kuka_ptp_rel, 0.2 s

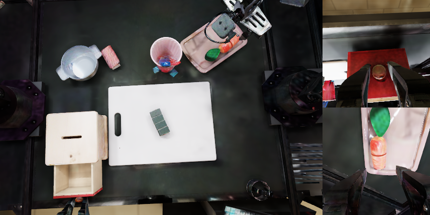R joints -44 -8 34 0 63 -81, 199 -266 109, -2 -2 -100, 80 60 -3, 47. L joints -61 37 -8 16 96 25, -294 235 55, 58 2 -81, -3 100 1, 24. Camera -134 -23 712, 17 0 -99, -5 -100 -1

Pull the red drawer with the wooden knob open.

R: GRIP(47.1)
L: PTP_REL {A1 -0.23, A2 0.18, A3 -0.08, A4 0.29, A5 0.12, A6 -0.41}
L: GRIP(42.0)
